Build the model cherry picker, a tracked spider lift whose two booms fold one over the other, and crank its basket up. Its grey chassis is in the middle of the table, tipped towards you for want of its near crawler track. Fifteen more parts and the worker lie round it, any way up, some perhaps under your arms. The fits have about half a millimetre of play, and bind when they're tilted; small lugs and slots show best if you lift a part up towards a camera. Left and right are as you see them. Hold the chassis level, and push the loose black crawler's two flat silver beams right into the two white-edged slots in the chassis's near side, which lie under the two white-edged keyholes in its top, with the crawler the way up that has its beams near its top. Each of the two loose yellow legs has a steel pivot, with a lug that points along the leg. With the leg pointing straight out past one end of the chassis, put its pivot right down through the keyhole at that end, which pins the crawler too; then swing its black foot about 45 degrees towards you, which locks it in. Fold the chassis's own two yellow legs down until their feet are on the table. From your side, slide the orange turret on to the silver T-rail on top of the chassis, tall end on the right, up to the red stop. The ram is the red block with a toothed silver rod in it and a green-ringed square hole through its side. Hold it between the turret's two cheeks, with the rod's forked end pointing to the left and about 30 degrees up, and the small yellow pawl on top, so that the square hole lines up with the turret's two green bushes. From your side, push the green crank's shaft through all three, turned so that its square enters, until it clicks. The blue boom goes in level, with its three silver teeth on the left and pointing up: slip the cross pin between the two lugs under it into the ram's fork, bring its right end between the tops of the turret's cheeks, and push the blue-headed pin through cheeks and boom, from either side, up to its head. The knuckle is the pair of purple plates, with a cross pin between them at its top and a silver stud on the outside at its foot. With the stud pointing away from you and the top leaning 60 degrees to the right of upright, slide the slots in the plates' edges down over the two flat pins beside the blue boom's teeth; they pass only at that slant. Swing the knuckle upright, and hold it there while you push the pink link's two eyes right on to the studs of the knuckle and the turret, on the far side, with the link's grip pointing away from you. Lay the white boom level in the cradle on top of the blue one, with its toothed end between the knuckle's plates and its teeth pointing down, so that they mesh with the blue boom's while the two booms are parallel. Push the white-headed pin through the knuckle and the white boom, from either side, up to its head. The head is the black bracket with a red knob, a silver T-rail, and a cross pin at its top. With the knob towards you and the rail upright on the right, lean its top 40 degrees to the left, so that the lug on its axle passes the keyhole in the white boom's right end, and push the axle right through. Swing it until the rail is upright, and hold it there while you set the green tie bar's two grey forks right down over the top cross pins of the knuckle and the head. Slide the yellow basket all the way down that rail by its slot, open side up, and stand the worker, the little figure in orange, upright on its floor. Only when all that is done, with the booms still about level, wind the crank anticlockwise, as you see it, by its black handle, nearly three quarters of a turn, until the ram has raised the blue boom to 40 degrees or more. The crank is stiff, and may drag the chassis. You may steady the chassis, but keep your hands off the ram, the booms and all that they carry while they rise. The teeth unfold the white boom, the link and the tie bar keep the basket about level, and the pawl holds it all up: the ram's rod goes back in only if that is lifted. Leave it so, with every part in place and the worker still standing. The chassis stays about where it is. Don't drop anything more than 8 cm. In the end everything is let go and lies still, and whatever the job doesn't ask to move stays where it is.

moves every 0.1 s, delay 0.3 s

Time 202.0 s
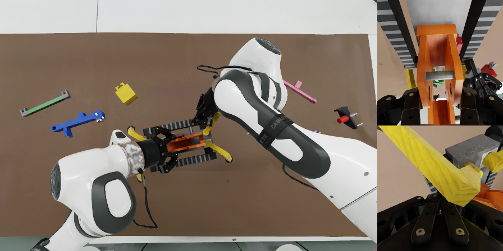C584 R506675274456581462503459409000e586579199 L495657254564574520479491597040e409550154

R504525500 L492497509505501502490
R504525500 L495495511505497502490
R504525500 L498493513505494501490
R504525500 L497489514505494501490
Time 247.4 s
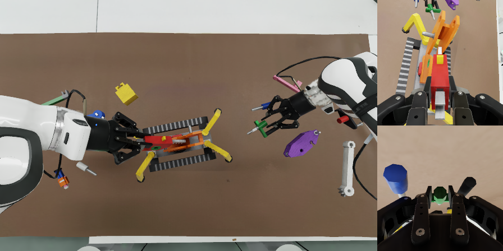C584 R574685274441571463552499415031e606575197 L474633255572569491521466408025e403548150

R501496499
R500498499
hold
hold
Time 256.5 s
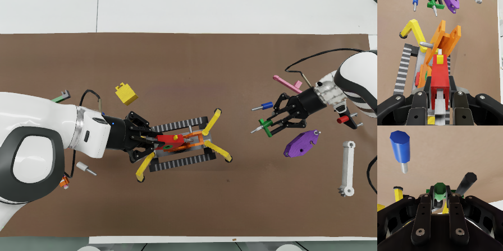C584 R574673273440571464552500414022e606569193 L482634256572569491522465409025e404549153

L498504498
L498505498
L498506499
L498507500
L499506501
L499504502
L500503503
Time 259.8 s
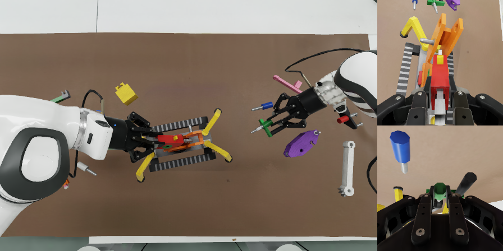C584 R574673273440571464552500414022e606569193 L482637256571570493519471406025e404549153

L496503494515499504490
L496504493514499505490
L496505492513499505490
L496506491512499505490
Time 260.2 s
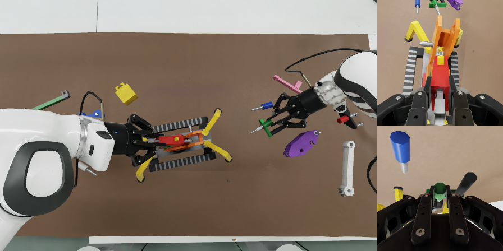C584 R574673273440571464552500414022e606569193 L482637255570571501519482403025e405548148

L496508490511500504490
L495507492508500503490
L495504493505500503490
L496502494503500502490
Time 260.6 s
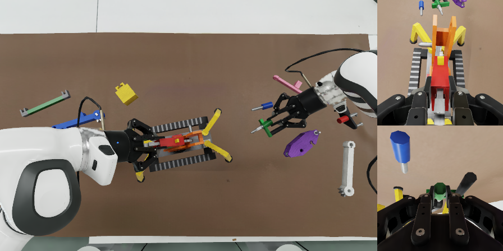C584 R574673273440571464552500414022e606569193 L483638254569572509519494402025e405547143

L497500495
L497499495
L497499495
L497498495
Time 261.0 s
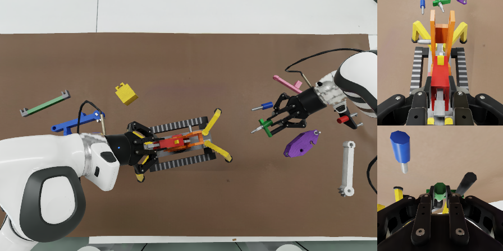C584 R574673273440571464552500414022e606569193 L482639253568572511519497402025e405547142

L498497496
L498497497
L499498497
L500498498
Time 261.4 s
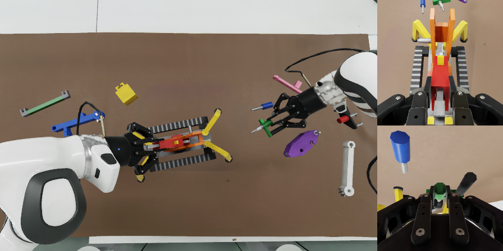C584 R574673273440571464552500414022e606569193 L482640252567573512519499402025e405547141

hold
hold
hold
hold
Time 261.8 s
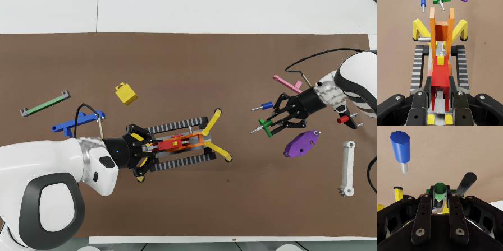C584 R574673273440571464552500414022e606569193 L481639252567573513519500402025e405547139

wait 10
L504502500500499500490
L506504500
L508506501501499498490
L509508501502500496490
L510511502502502497490
L510514502501503499490
L510515502500502502490
L512515503500502503490
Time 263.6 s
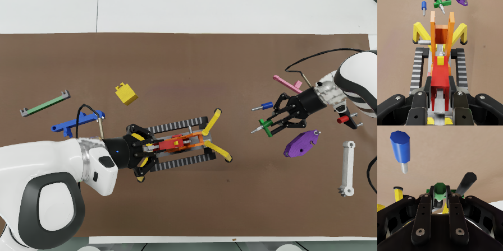C584 R574673273440571464552500414022e606569193 L483639252570571513520499402025e405547140

L511515502500502503490
L513516502501500503490
L514518502502498503490
L515520502502498502490
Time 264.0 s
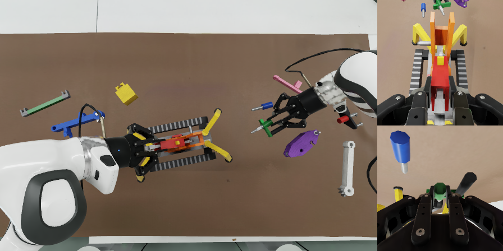C584 R574673273440571464552500414022e606569193 L483640252570570513520498402025e405547141

L515521502502499500490
L511518502
L508516502
L506514501
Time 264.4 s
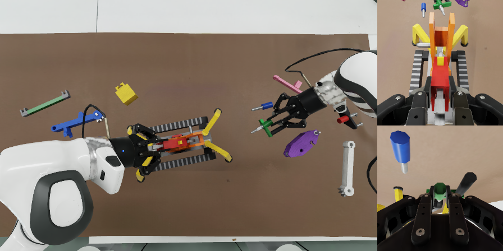C584 R574673273440571464552500414022e606569193 L486641253570570514521499402025e406547142

L506514501
L506513501
L506513501
L505513501
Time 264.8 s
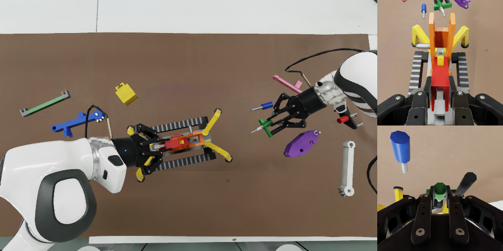C584 R574673273440571464552500414022e606569193 L486642253570570514521499402025e406547143

L504512501
L504512501
L504512501
L503511501
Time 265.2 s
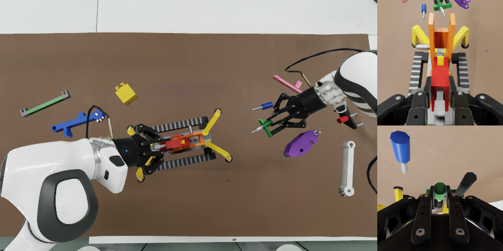C584 R574673273440571464552500414022e606569193 L487642253570570514521499402025e406547144

L500506502
L497500503
L495496504
L492493501501499499490
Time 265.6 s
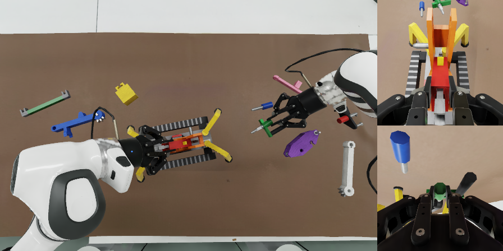C584 R574673273440571464552500414022e606569193 L489646252570570514520499402025e406548145

L490491498501500498490
L491490500
L492490501
L492491502500499499490
L491492505498497499490
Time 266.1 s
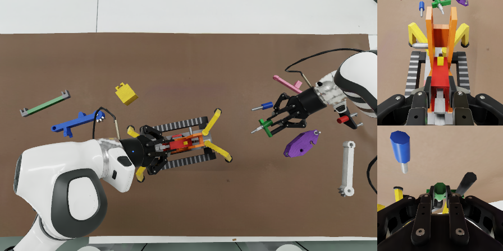C584 R574673273440571464552500414022e606569193 L489646252570570514520500402025e406548146

L489494504497496499490
L487496503496495498490
L487497500498497499490
L487498497499499499490
L489498495502501500490
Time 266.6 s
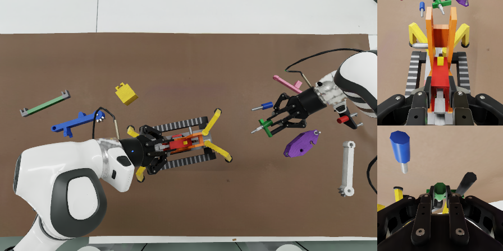C584 R574673273440571464552500414022e606569193 L489646252571569514521499402025e406548146

L490497493504503501490
L492495493503503501490
L494493493
L496492496499499500490
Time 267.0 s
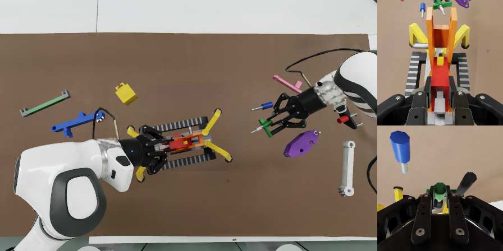C584 R574673273440571464552500414022e606569193 L489646252571569514520500402025e406548146

L497491499497497500490
L496492502496496500490
L495492505495495500490
L493494505497496500490
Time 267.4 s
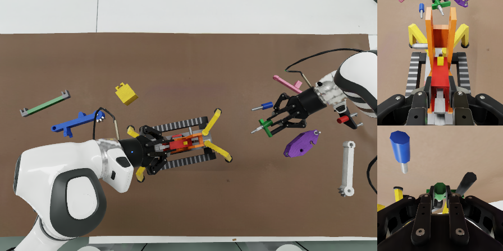C584 R574673273440571464552500414022e606569193 L489646252571569514519500402025e406548146

L491496505499498500490
L490498503501500501490
L489500501503502501490
L491499499502502501490
